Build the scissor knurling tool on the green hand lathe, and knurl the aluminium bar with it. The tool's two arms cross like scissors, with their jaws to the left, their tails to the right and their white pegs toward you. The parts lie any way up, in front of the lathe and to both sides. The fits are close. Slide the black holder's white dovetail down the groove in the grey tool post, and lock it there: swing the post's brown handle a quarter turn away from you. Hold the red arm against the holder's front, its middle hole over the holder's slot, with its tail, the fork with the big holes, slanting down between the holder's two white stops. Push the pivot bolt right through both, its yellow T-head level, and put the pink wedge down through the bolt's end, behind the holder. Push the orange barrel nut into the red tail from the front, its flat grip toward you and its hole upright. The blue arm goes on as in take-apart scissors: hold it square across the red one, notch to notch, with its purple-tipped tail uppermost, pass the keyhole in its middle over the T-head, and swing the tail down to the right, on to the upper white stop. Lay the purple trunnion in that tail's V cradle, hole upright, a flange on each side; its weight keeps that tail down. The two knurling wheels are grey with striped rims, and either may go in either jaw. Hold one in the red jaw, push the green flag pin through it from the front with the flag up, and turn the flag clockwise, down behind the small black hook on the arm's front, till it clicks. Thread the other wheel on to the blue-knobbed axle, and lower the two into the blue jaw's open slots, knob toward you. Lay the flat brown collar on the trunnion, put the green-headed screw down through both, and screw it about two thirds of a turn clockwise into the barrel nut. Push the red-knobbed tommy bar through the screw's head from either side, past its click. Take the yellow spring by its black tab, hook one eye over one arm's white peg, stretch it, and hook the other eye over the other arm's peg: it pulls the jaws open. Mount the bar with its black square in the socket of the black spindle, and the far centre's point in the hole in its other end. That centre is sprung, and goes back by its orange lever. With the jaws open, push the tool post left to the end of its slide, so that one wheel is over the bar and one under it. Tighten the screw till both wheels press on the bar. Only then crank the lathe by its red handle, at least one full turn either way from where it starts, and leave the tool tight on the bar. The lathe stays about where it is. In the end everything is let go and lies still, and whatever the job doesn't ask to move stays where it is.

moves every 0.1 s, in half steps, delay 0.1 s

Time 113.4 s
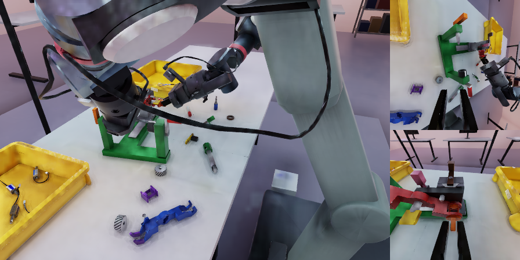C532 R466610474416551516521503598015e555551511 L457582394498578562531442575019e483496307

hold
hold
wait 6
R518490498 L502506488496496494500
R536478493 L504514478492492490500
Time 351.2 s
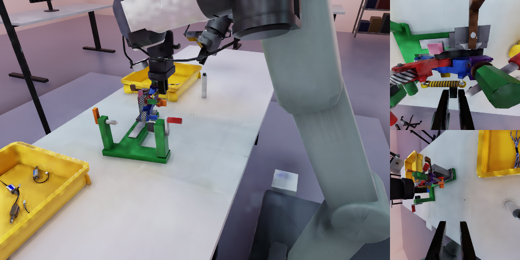C532 R502582504456579457530558576021e575485533 L470594463501600496528503596013e468520402

L488500500
L500500500500500500490
hold
hold
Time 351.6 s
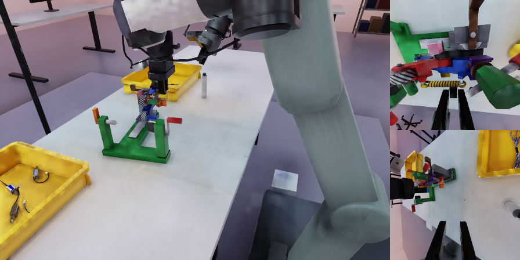C532 R502582504456579457530558576021e575485533 L470594463501600496528503596013e468520402

hold
hold
L500500498
hold
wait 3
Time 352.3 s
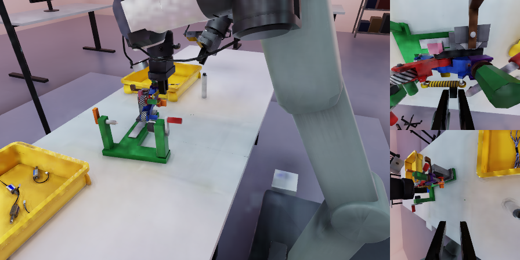C532 R502582504456579457530558576021e575485533 L470594463501600496528503596013e468520402

L498500498
L498500498
L498500498
L496500498
L494500500
L492500500
L492502500
L496502500
L498500500498496502490
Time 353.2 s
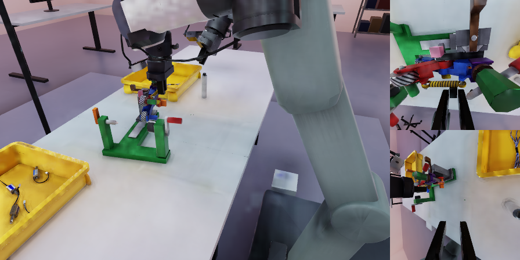C532 R502582504456579457530558576021e575485533 L469594463501600496528503596013e468520402

L496500502498490502490
L498500502498488502490
L498500502500490502490
L500498500
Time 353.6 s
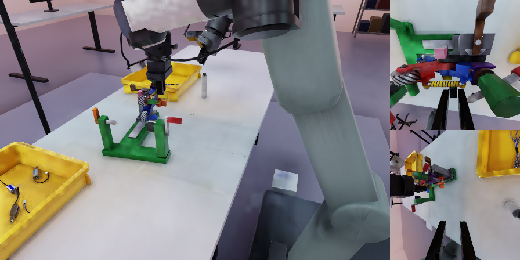C532 R502582504456579457530558576021e575485533 L468594463500600495521505598013e468520402

hold
hold
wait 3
L500500500500500500514
L500500500500500500508
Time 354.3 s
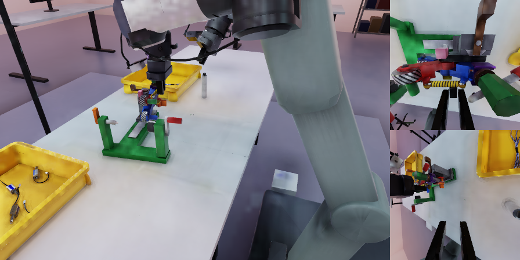C532 R502582504456579457530558576021e575485533 L468594463500600496520504598014e468520402

hold
hold
hold
hold
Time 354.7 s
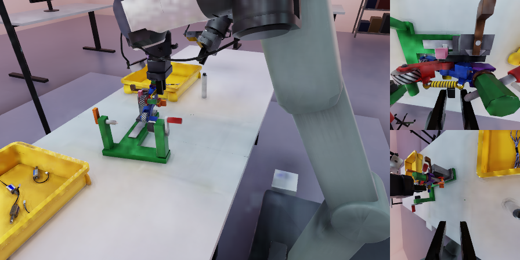C532 R502582504456579457530558576021e575485533 L468594463500600496520504598021e468520402

hold
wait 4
R500502502494508500500 L500478498
R502504504490514498500 L500454500
R506510508484520496500 L486446476510500502500
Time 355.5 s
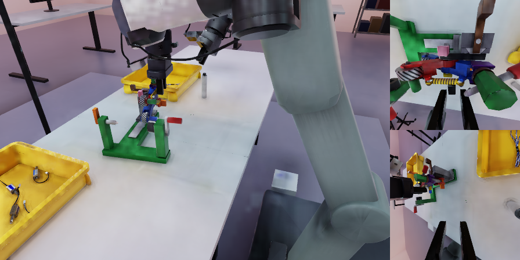C532 R502582505454578457532560573021e575485533 L468591463500600495520505598021e466519400

R508510510478524498500 L475450450518502502500
R510514510476528498500 L466466415524504504500
R510514510476530496500 L472478398530504503500
R510514508476530496500 L476494384530502501500
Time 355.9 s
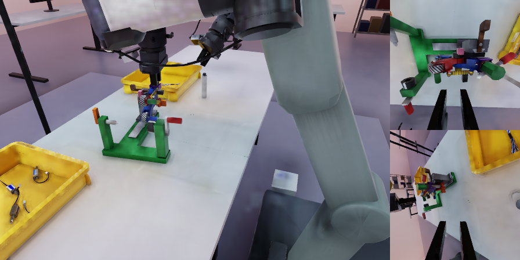C532 R503584507447571454545570556021e576487533 L465581451499599511523490597021e458516380

R508512510476530498500 L480502384530502501500
R508512510476528498500 L482504382530504503500
R508514510476528496500 L482504382530502503500e549484317
R508514510476528496500 L482504380528502503500e571464329
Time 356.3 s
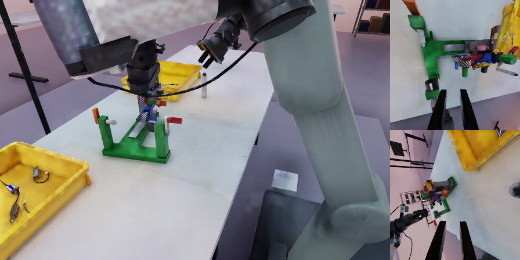C532 R504586509437563455556577531021e577489534 L461581428499594535527467590021e459513343

R510514510476528498500 L484506378526502502500
R510514510476530498505 L486506380524500502500
R510514510474530496505 L484506384524498502500
R510512508474528496500 L488506408518500502500
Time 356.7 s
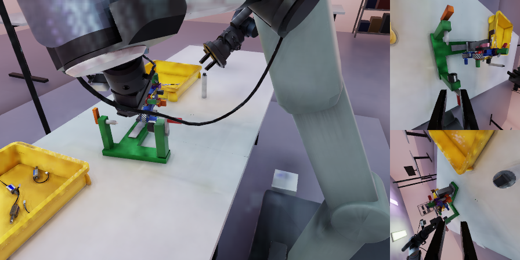C532 R505588511428556459560580504025e578493534 L459580406499583556531447579021e473501315

R510514510476528498500 L487510426510496502500
R510514510476528498500 L495506462
R510514510476530498500 L498506484
R510512510476530498500
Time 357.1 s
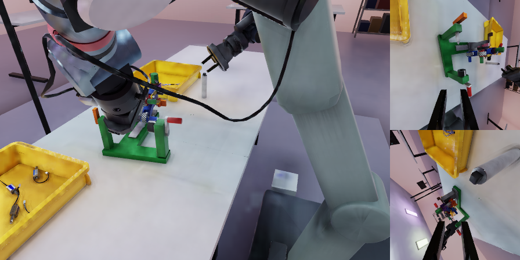C532 R507590513420550465559577476026e579497534 L457581395498579562531442575021e480490310

R512514508476528496500
R510514510476528496500
R508514510476528498500
R510514510476528498500
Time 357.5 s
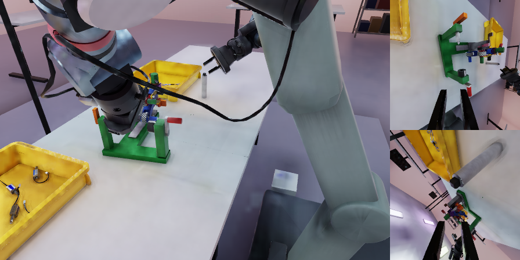C532 R508592516415545475552570451026e581501533 L457581395498579562531442575021e480490310

R510512508476530498500
R510512508476530498505
R508512508474528498505
R508512510474528498500
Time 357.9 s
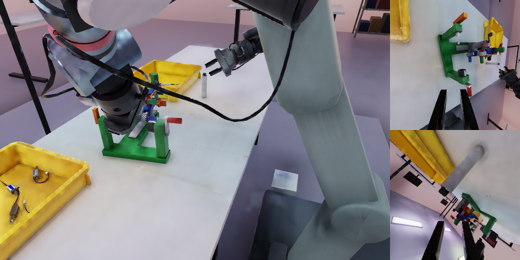C532 R510595518411543486539558429029e583505533 L457581395498579562531442575021e480490310

R508512510476528498500e520518492
R508512508476528498500e520518492
R510514508476530498500
R508512508476530498500
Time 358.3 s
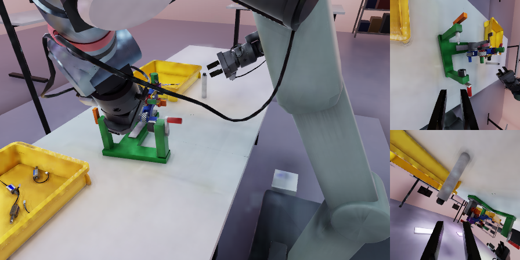C532 R512597521409542498522544413030e586508532 L457581395498579562531442575021e480490310

R508510508474528498500
R508510510476528498500
R508512510476528498500
R506512508476530500500
